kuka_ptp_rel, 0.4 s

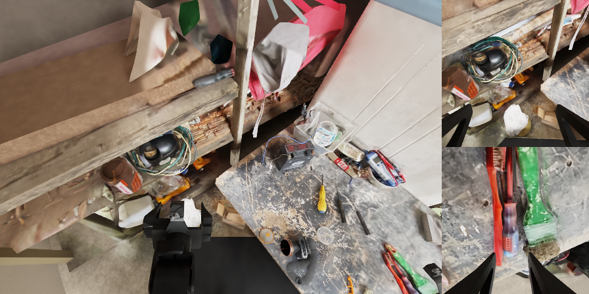R joints 33 43 -3 -52 -17 25 18, 110 -585 64, 7 -12 -99, 24 -96 14, 38. L joints -38 -1 -24 115 -18 25 -23, 329 126 290, 86 9 -50, 3 -99 -14, 99. Torso joints 100. Base. Camera 219 24 790, 49 1 -87, 0 -100 -1

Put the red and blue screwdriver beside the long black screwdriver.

R: PTP_REL {A1 -2.64, A2 -0.28, A3 1.59, A4 3.71, A5 1.53, A6 0.00, A7 -2.04}
L: GRIP(99.0)
